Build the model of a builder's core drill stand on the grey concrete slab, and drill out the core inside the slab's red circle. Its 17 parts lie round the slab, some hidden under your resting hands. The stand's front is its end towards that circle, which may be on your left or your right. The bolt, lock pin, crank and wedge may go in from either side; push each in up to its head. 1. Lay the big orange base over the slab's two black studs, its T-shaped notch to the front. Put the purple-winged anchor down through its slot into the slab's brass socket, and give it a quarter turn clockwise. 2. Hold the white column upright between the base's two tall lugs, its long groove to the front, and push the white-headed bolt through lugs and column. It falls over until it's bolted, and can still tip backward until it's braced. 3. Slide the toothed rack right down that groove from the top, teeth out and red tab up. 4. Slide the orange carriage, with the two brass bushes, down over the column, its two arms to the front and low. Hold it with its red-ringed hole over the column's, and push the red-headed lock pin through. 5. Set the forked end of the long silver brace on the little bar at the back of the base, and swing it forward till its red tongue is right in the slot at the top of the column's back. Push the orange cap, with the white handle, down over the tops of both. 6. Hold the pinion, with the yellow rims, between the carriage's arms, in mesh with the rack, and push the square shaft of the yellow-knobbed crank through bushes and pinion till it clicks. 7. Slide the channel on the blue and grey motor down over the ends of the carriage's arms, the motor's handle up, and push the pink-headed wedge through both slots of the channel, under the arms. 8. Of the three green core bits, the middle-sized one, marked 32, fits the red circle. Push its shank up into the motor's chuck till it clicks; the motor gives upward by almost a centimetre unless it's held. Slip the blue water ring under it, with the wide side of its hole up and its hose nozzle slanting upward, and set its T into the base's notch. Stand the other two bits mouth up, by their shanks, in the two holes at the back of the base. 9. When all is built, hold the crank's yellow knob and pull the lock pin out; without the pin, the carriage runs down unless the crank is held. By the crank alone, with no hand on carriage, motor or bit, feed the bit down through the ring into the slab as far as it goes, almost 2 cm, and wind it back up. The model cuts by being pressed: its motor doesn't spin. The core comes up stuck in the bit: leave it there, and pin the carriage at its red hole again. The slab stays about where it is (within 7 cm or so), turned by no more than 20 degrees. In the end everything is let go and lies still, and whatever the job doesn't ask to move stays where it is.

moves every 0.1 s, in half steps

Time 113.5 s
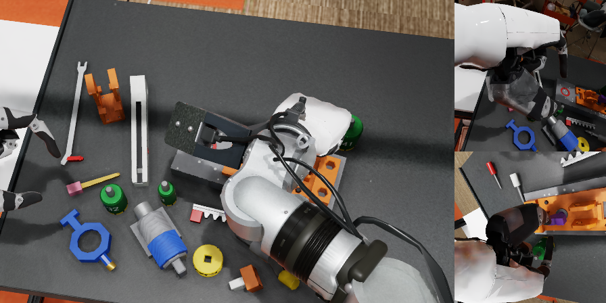C566 R522667326498600501543500590022e533614268 L454636305575565487464524410040e412595250

L495512495
L497506496
L498504498
hold
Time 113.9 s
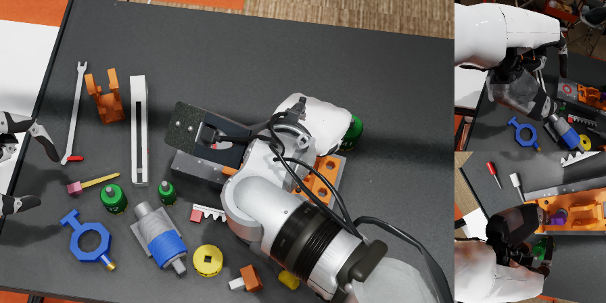C566 R522667326498600501543500590022e533614268 L453637305574566486464522410040e412594250

hold
L507506507510504513500
L513510516522506525500
L517522519528510536505
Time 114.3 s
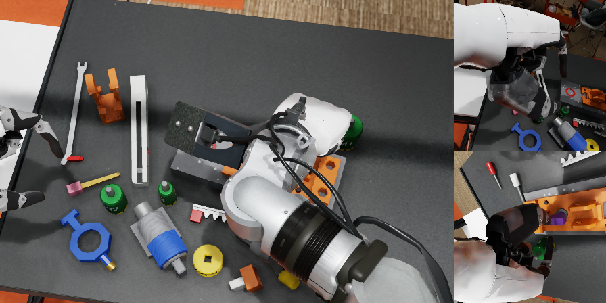C566 R522667326498600501543500590022e533614268 L454637306569572490460526412040e412594251

L520528521529512538505
L520534521529512540500
L520536523531512539500
L520534523533514539500
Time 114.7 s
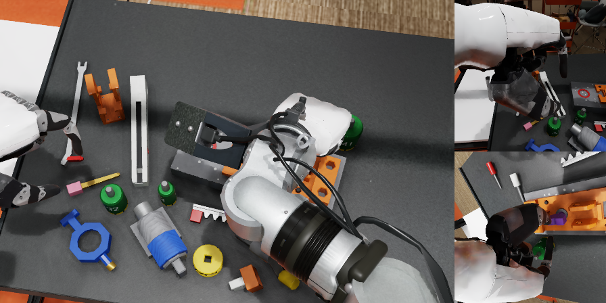C566 R522667326498600501543500590022e533614268 L458643310551586499448530420040e412593251

L520532525533514537500
L518532525533516537500
L518530525534516537500
L519528527536518537500
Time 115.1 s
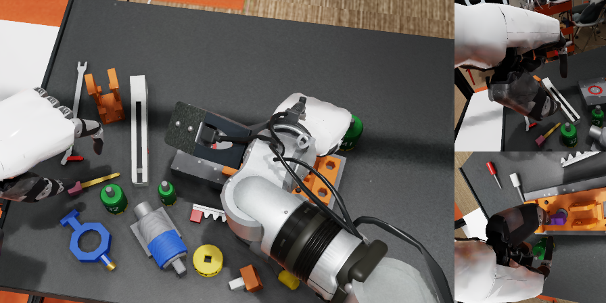C566 R522667326498600501543500590022e533614268 L461649313533594511435531431040e413596254

L519528527536518535500
L519528529536520535500
L517528528536520535500
L515528528536522535500
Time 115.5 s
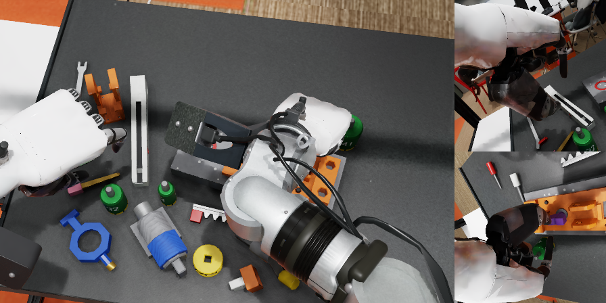C566 R522667326498600501543500590022e533614268 L464654317517595525422529444040e414600256

L515528528536522535500
L515526528538524532500
L513526528538524532500
L515524530538524532500
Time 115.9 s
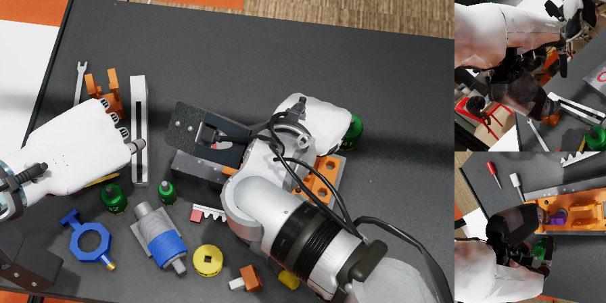C566 R522667326498600501543500590022e533614268 L466660320505591541411523460040e416605259

L513526530538524532500
L513526530537526530500
L513526532537526530500
L516528534537528530500
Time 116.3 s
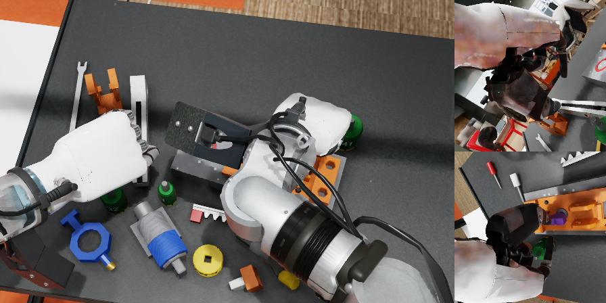C566 R522667326498600501543500590022e533614268 L468666324497582557404513476040e419610262

L516530534539528530500
L511532533533524525500
L511526529526520520500
L510522525519514515500
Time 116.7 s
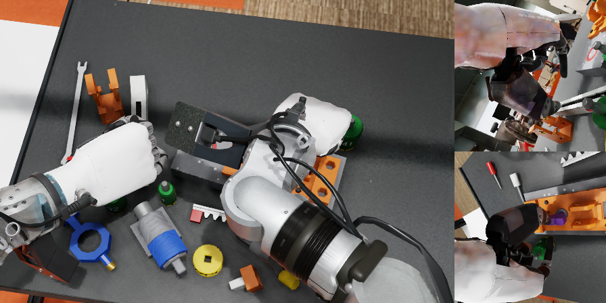C566 R522667326498600501543500590022e533614268 L469673329494572569401502489040e424615265

L511516520516512512500
L512506514513510506500
L510502513509508503500
L512502510506506501500
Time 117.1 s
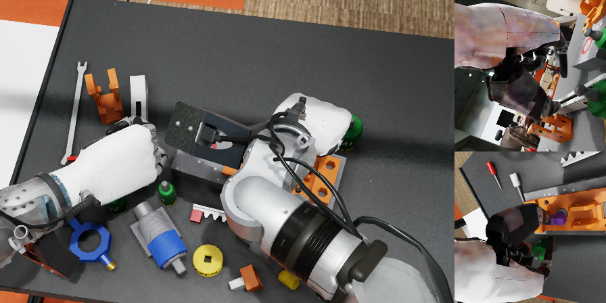C566 R522667326498600501543500590023e533614268 L468676331493569572400499491040e426618266

L514506510506506501500
L514506510506506501500
L514506512506506501500
L514504510504506501500
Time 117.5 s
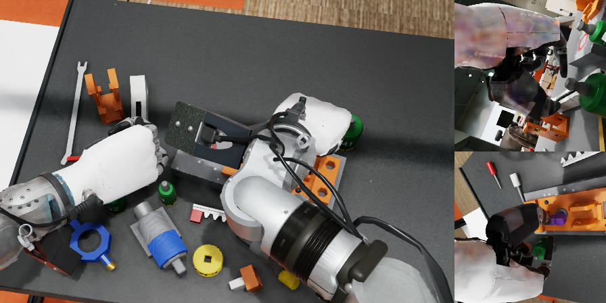C566 R522667326498600501543500590023e533614268 L468679333493569572400499491040e428619266

L513498506504506501500
L513492504506506501500
L516492501504506499500
L516492501504506499500
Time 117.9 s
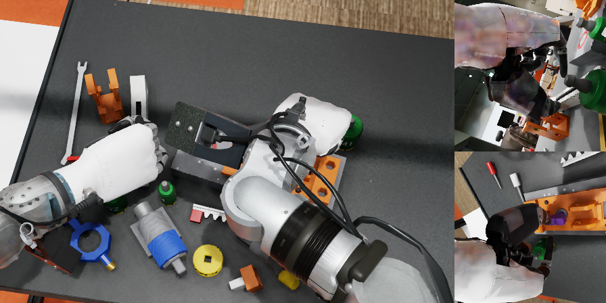C566 R522667326498600501543500590023e533614268 L468679333493568573400498492040e428620267

L514494500504506499500
L512494500504504499500
L510494500
L506496501
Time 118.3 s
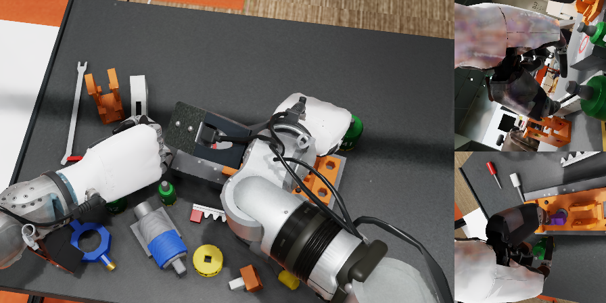C566 R522667326498600501543500590023e533614268 L470678333494567574400499494040e429620267

hold
hold
hold
L498512511
L497524521502498498500
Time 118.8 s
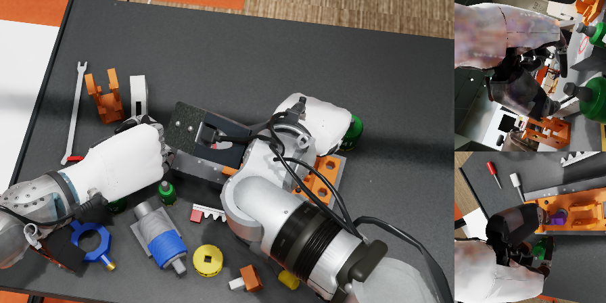C566 R522667326498600501543500590023e533614268 L471679334495567574400500494040e430621267

L494530523
L485528521
L483526519
L488528516
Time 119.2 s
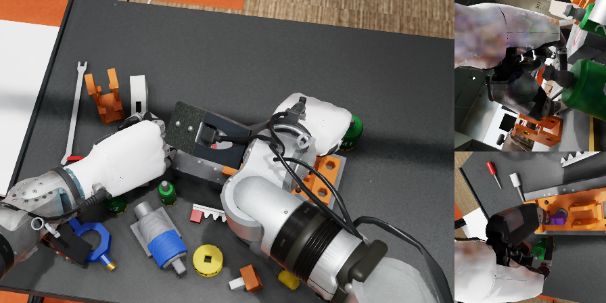C566 R522667326498600501543500590023e533614268 L471683337496566575400501493040e436624269

L488524512
L485516509
L488508504
L494504501
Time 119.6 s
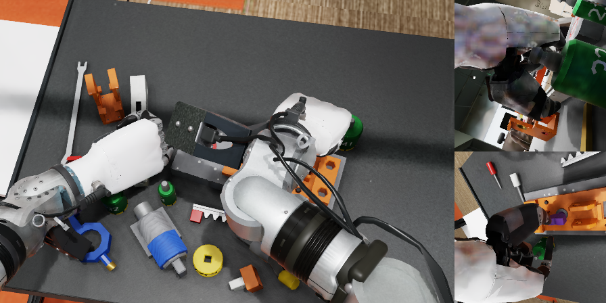C566 R522667326498600501543500590023e533614268 L469686339495566575400501492040e440626270

L498504500500500502484
L498506502500500502484
L496506503500500502467
L494504501498500502476
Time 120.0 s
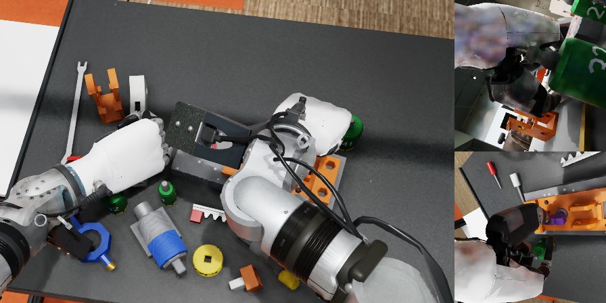C566 R522667326498600501543500590023e533614268 L469686339495566575400501492021e441626270

L496502499498500502486
L498502498498500500486
L498502498498500500486
L498486498
